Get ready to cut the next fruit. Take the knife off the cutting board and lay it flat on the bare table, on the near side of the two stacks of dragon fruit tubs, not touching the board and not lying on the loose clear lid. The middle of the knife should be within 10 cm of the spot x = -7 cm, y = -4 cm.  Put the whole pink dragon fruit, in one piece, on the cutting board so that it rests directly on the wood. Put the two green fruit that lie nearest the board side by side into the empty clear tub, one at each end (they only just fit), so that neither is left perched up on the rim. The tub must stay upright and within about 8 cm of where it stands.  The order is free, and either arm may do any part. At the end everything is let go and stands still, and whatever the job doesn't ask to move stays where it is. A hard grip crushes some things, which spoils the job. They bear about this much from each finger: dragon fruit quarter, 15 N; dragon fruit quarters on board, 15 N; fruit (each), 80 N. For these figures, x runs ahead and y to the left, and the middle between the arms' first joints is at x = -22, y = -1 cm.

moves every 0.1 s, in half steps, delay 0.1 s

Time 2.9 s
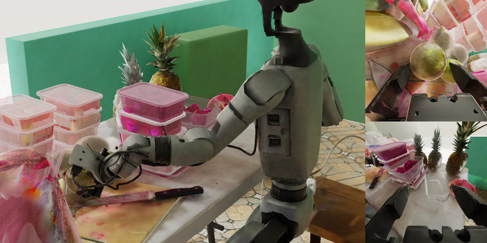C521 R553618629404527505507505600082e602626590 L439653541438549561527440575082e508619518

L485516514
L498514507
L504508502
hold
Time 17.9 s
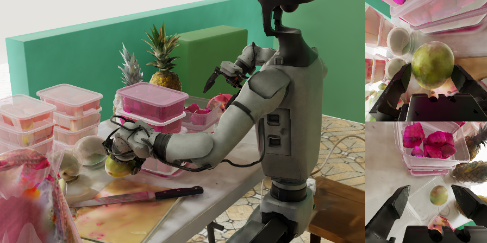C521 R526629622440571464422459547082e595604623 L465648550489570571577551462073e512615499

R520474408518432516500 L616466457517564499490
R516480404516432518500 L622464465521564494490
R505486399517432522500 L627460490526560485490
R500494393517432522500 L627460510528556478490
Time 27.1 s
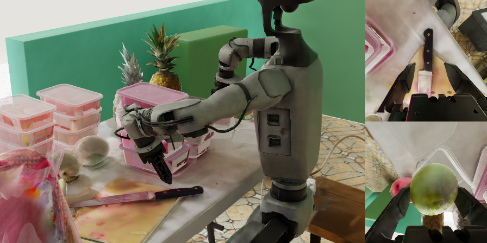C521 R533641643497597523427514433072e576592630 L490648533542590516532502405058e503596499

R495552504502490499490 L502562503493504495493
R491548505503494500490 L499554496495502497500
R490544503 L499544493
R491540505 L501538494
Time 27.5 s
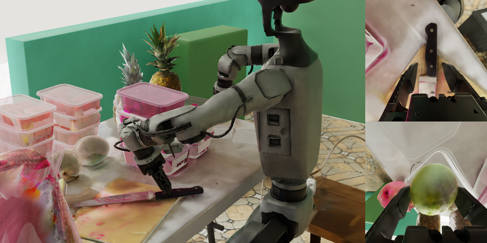C521 R531649643495597523431514429072e575595629 L490658534544588514530500405051e502601503

R495536504 L502524493e494500512
R497532502 L502514496e495492509
R501522502 L503506495496502498460
R503514500 L506506495498500497460
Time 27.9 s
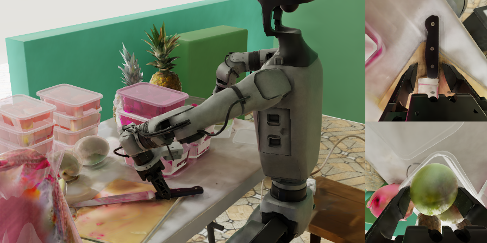C521 R530654643494597523430513429072e574598629 L489660533544589513530499405037e501601505

R503506500 L504504499499502498464
R503504500 L504504502500502500475
R504504499 L504502502500502500475
R504504499 L503502500500500500475
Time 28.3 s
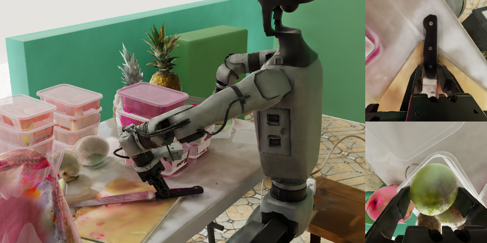C521 R530655643494597523430513430072e574598629 L489660533544589513530499405027e501601505

R502504499 L503502500
hold
hold
hold
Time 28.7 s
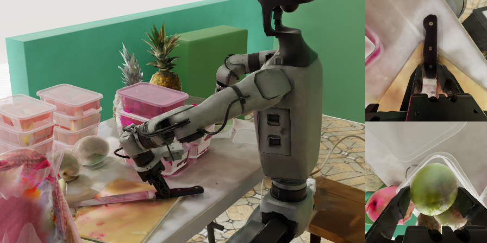C521 R530655643495597523430513429072e574599629 L490660533544589513530499405027e501601505

hold
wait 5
R500498500500500500514 L515480493
R500498500500500500511 L528460491499498498490
R500486497500500500509 L545454508499490498490
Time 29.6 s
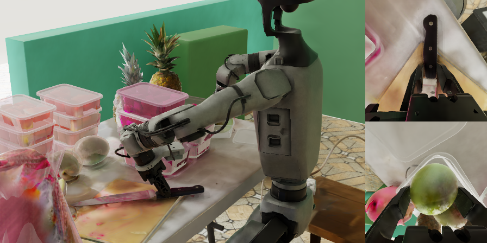C521 R530655643495597524431514429080e574598629 L491658531544589512531498405027e502599502

R501474494 L551460536503478498490
R501450489 L554472552503470498490
R497434487 L552478556502466499490
R499432493495516507500 L550480557502464499490
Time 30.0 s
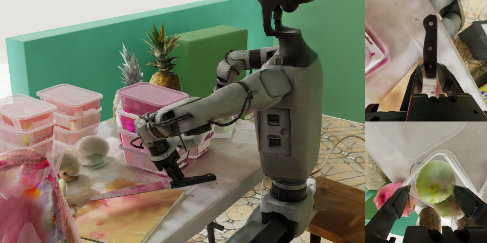C521 R531648644496597526430516430081e575595629 L500653538542589519546497411027e505593495

R500438500492532509500 L549480556503462500490
R503460513493552513500 L550482555502462499490
R500478520492560516500 L550482555500462500490
R503492526495566519500 L551484559500464500490
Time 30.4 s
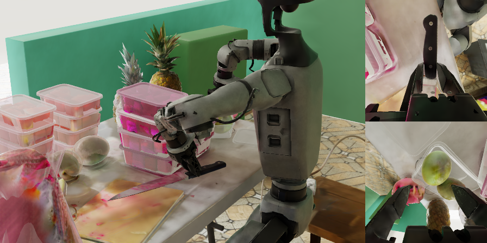C521 R532640646497597524414510449081e577592630 L509651547537589528565497424027e505592495

R505492529496568521500 L554484562501466502490
R505492532499568521500 L557488562501470502490
R503490533500568520500 L557490562498472501490e476554567
R503490533503568520500e508490501 L555496564498478504490e483570585
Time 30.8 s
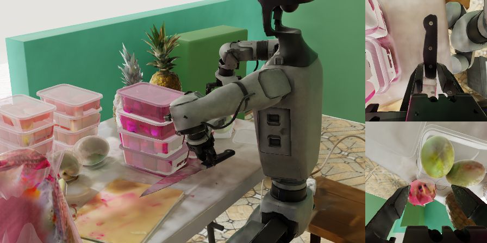C521 R534640651496597526401499487081e580592630 L521650559531588535578497437027e502598504

R505492532504568522500e507492499 L549498566499482506490
R509498531506566521500 L535504561498480507490
R509500531507566522500 L533510558498476504490
R509496531510566523500 L522522554497472502490
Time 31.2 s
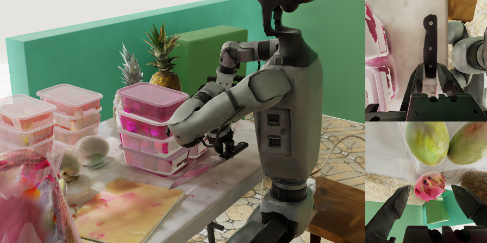C521 R535639655497595530404488527081e580592629 L531651571527589538583498445027e503611520

R509490534514566522500 L517528550497470502490e537544560
R509490531514558517500 L508540532498478501490
R509492528514548515500 L510548515498490497490
R507492525513540510500 L504542505
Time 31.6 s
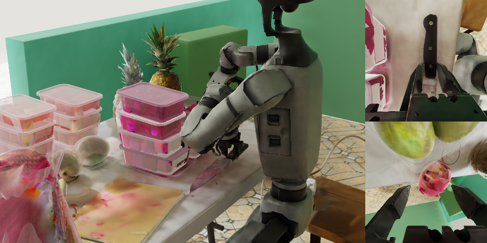C521 R536639659498593537421475557081e579594629 L534658577521590538590498456026e508618528

R509494524512536509500e486496501 L502530509
R508496517509524505500e491492502 L503512508
R509500508504512502500 L501504507e492490499
R508504501 Le493490501
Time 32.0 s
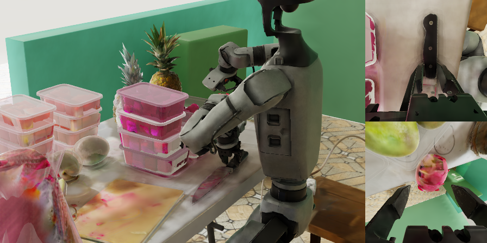C521 R536638661501591542432470566081e577594629 L534662578521590539590498456027e507617527

R504500502
R502498503
hold
hold
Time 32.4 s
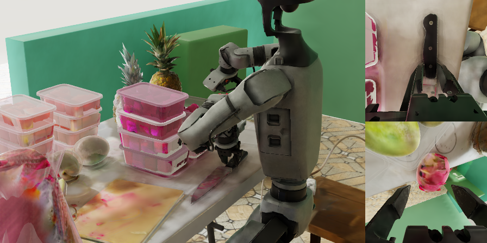C521 R536638662501590543432469567081e575595629 L534662578521590539590499456027e506616528

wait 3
R493514508503508498500 L500500500500500500525
R485528517507518492500 L498500501500500500525
R489530524508516494500 L498500501500500500520
R504526528506510495500
R507524522505504496500 L498476497502498496500
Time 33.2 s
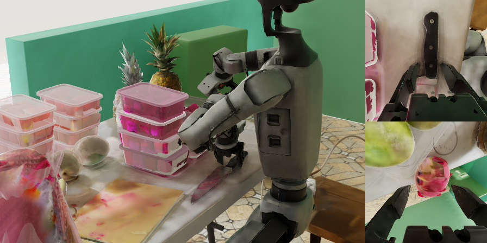C521 R535643664506590544437469571081e571598629 L534662578520590539590499457050e506616527

R502526516 L495454491504498492500e482476486
R501528514 L491442476513490475507e473466440
R502528516 L491446466519482457507
R500530513 L492454461527476443513
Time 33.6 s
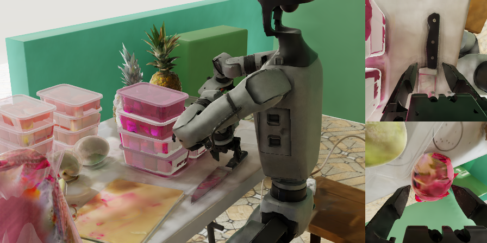C521 R535648667507589545436469571081e570600628 L530656571530584544593484467058e505611514

R501528514 L490456465534478440510
R499518508 L476458463538476445514
R500510503 L470458462539474446509
R497504500 L448458450537466453512
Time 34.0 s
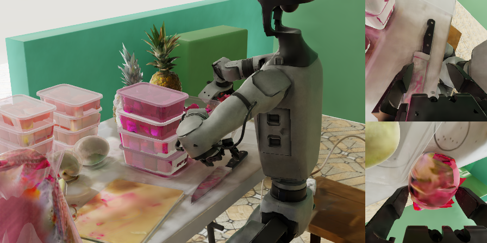C521 R535651669507589545437469571082e569601627 L527652562546564562588458479073e509605495

R499504498 L432456439534462458508
R499504498498500501495 L409452429527456476506
R499504498498498501495 L394452426520452490500
R499502498500498500495 L384454421514450502500e532448470
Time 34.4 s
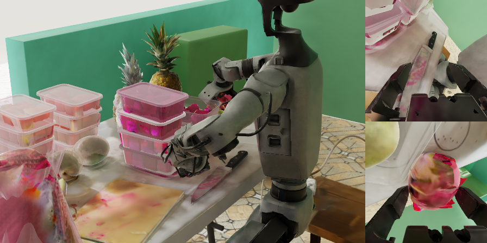C521 R535651669507589545437469571082e569601627 L514647548537547580582443496081e517597484

R497502500500498500505 L381458420512450506500e527458479
L377456418510450510500
L371454416507448512500
L374460411506448508500
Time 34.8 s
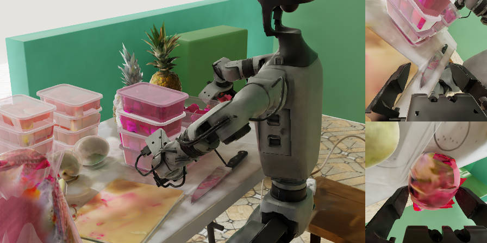C521 R535651669507589545437469571081e569601627 L495642533509544589581444519081e521590480

L376462407505448509500
L378464403503446508500
L379464401502446506500
L380464399504446505500
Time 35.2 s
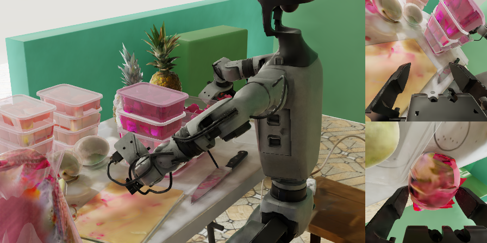C521 R535651669507589545437469571081e569601627 L474637518480542588573447542081e520591481

L382466395501446504500
L427480423498464501500
L472496451494482499500
L500504474495494497500
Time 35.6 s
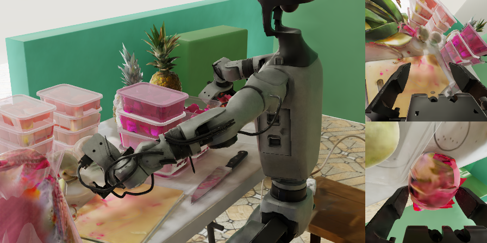C521 R535651669507589545437469571081e569601627 L459633507460540582563447557081e516595484

L501500489
L501498492
L501498492
L498494494
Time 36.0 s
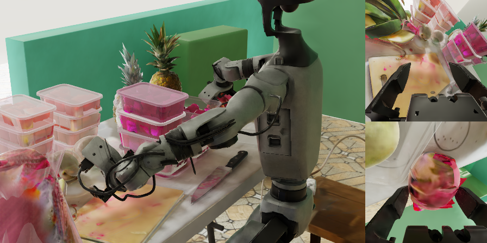C521 R535651669507589545437469571081e569601627 L460634506460541582562447557081e516595484

L499494496
L498496497
L499496498
hold
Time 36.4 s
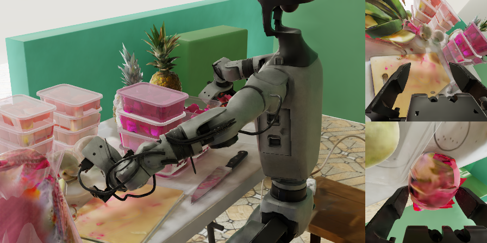C521 R535651669507589545437469571081e569601627 L459633505459541581562448558081e516595483

hold
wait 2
R500488500
R500472500
R499452493499496498500
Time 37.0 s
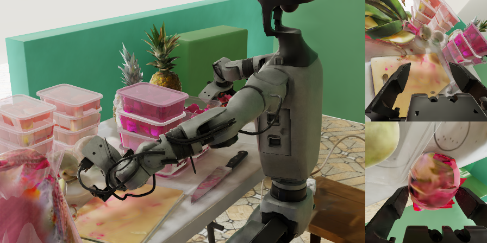C521 R536650668507590543436471571081e570600628 L459633505459541582563447558081e516594483

R496432495501494502500
R489422476497478505500
R482424451489464506500
R477424429482452506500
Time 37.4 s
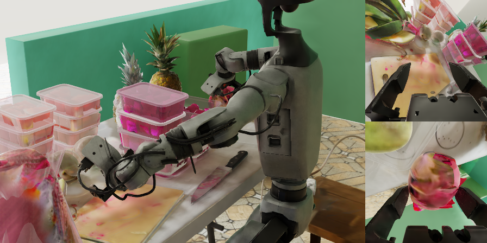C521 R537640665504591541429474566081e575594629 L459633505459541582562447558081e516594483

R475428416479446506500
R474424409479442509500
R476418405480442510500
R474414393481442515500e534434488
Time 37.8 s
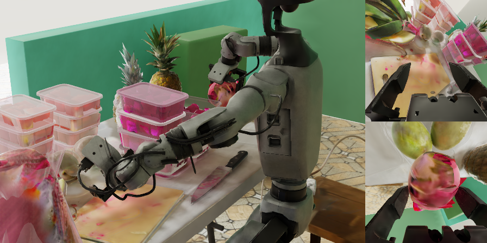C521 R535628650491596527412480543081e582585629 L459633505459541582562447558081e516594483

R475414385482440516500e532436485
R479422376480442516500
R480432371480442516500
R480434371481442518500
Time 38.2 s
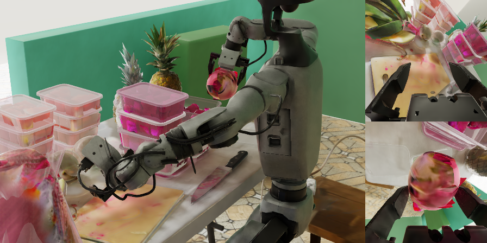C521 R532616630478597510404476513081e586577627 L459633505459541582562447558081e516594483

R482438370482444519500
R484454370478444517500
R487466370477444516500
R487480373476444511500
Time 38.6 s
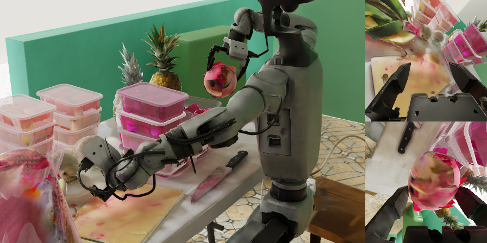C521 R529608608468594488407467483081e584577628 L459633505459541582562447558081e516594483

R485488377477444510500
R483502381480444503500e421522509
R484514386482446499500e412518501
R475526385486446498500
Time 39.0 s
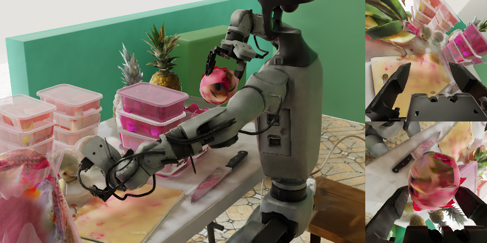C521 R525607586472589465421458456081e569582629 L459633505459541582562447558081e516594483

R470536384489446496500
R450540391502452503500
R441546399511456507500
R430554408521464517500
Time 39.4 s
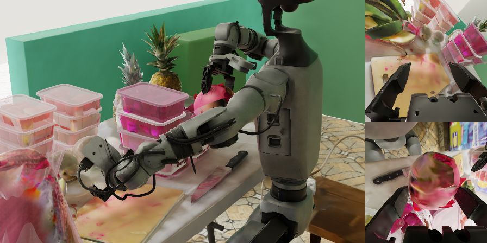C521 R519614564488588454440457432081e549587621 L459633505459541582562447558081e516594483

R422560416526468523500
R414562423530474532500
R409562426532476534500
R409558439528480536500
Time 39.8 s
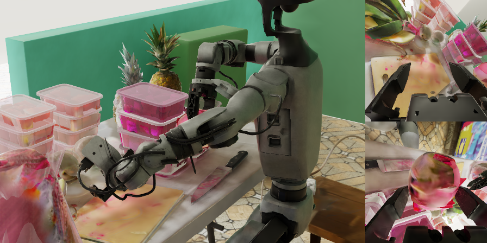C521 R507625548484593466462462416081e534588606 L459633505459541582562447558081e516594483

R411552448523482536500
R419544462519484534500
R426536464513484530500
R433532469511486527500
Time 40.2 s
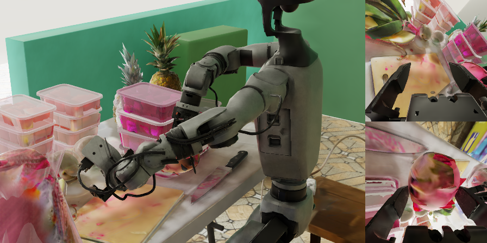C521 R494635539472592473479467408081e529589591 L459633505459541582562447558081e516594483

R437532471510486525500
R452536481508490519500
R467540493505494513500
R480536500502500509500
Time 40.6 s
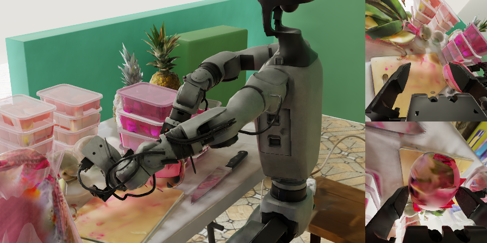C521 R487643534465590474489469406081e528591583 L459633505459541582562447558081e516594483

R488534501
R490524500
R492518499
R492508499
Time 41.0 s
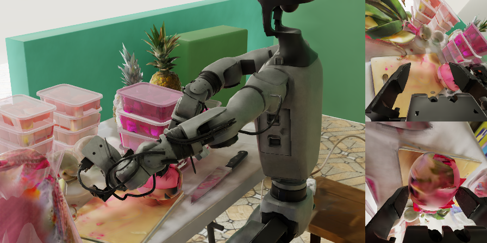C521 R486649534464590474489468406081e529594581 L459633505459541582562447558081e516594483

R493500498
R493496498501498504514
R495494497
R495494497
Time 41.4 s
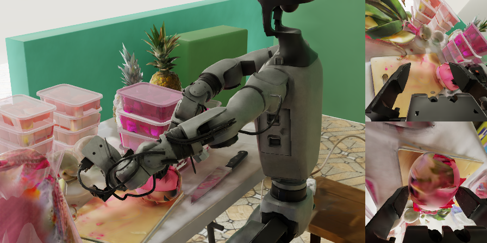C521 R486649534464590474489468406082e529595581 L459633505459541582562447558081e516594483

R496494498
R496496498
R500494500
R501492502
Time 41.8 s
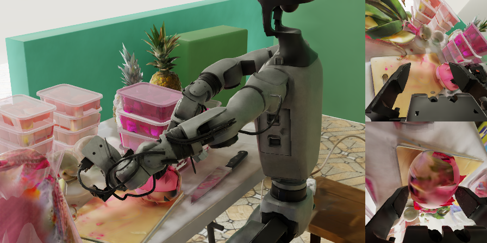C521 R485649535462589475490469406082e529594581 L459633505459541582562447558081e516594483

R501490502
R502490503
R502492503
R504496502
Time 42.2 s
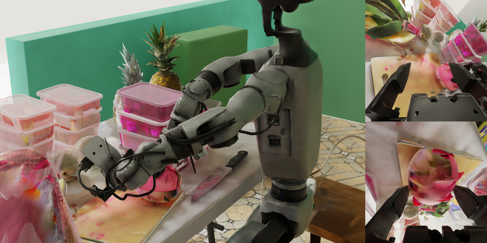C521 R485647535461589475491469405082e528594581 L459633505459541582562447558081e516594483

hold
hold
hold
hold
hold
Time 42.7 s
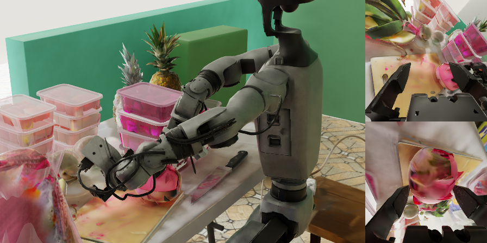C521 R485647535462589475491469405082e528594582 L459633505459541582562447558081e516594483

hold
hold
R505484503
R507466509
R519446511
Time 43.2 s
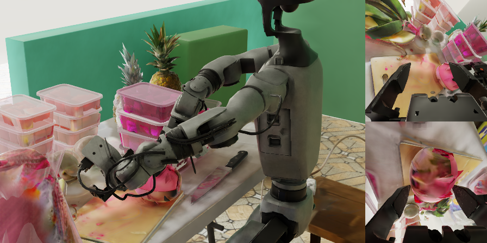C521 R485644537462589476490470405082e528592584 L459633505459541582562447558081e516594483

R532438505
R546430494
R554426485
R539450488
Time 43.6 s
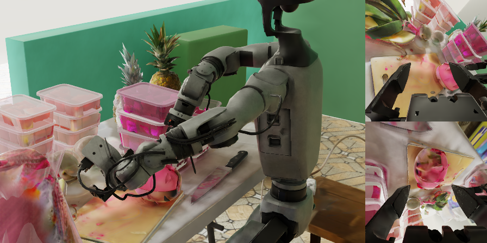C521 R491633538462589476490470405082e528588589 L459633505459541582562447558081e516594483

R519476492
R505494496
R499496498
R499496498
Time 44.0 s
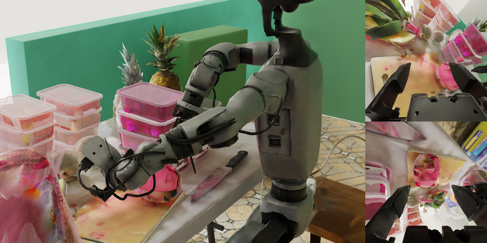C521 R494630537462589475491470405082e528586591 L459633505459541582562447558081e516594483

R499498498
hold
hold
hold
